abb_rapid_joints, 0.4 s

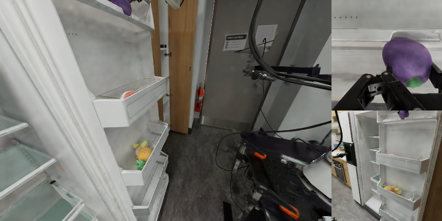R joints 2 -2 -3 -114 13 180 -13, 741 -30 703, 93 -2 -38, 1 100 -1, 54. Camera 412 369 521, 35 -82 -45, -92 -38 -3
MoveAbsJ [2.2,-2.5,-3.0,-113.9,13.2,180.4,-13.2], vmax, fine, tool0;
g_MoveTo 54.2;

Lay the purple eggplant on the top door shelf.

MoveAbsJ [2.7,0.8,-2.8,-111.6,14.8,182.8,-15.8], vmax, fine, tool0;
g_MoveTo 16.2;
